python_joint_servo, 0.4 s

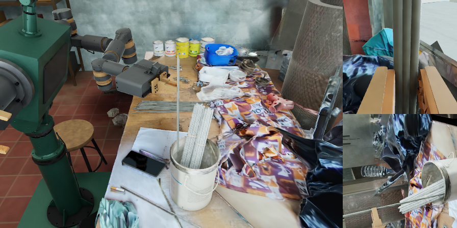R joints 157 11 120 144 106 -89 -33, 182 -495 497, 92 0 -39, -39 -2 -92, 72. L joints -21 120 7 -68 -4 65 -96, 496 -239 438, 85 -53 -1, -53 -85 -2, 9. Camera 469 -833 772, 3 81 -58, 100 -3 0
right.servo_j([2.736, 0.187, 2.093, 2.514, 1.844, -1.550, -0.572])
right.gripper.move(0.072)
left.servo_j([-0.361, 2.099, 0.120, -1.181, -0.063, 1.138, -1.677])
left.gripper.move(0.009)

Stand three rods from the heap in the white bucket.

right.gripper.move(0.071)
left.servo_j([-0.231, 2.096, 0.258, -1.152, 0.031, 1.118, -1.781])
left.gripper.move(0.004)
